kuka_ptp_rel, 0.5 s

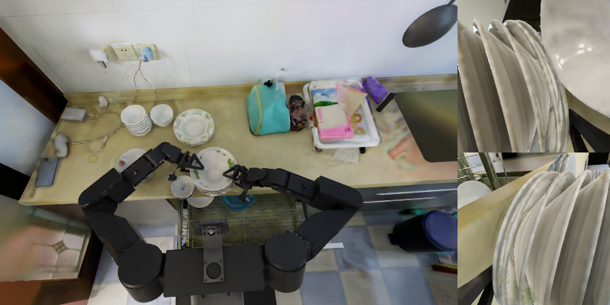R joints -56 52 65 -125 22 40 -7, 350 -65 79, 25 82 -51, 15 48 86, 74. L joints 66 -41 -73 92 -46 -13 70, 403 73 76, -36 -79 -50, 21 46 -87, 75. Camera -11 -49 1021, 46 -2 -89, -7 -100 -1

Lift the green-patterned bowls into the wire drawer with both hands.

R: PTP_REL {A1 0.15, A2 0.11, A3 0.01, A4 -0.17, A5 0.19, A6 0.19, A7 0.08}
R: GRIP(62.2)
L: PTP_REL {A1 -0.20, A2 0.05, A3 -0.05, A4 -0.08, A5 -0.23, A6 -0.03, A7 -0.03}
L: GRIP(64.2)
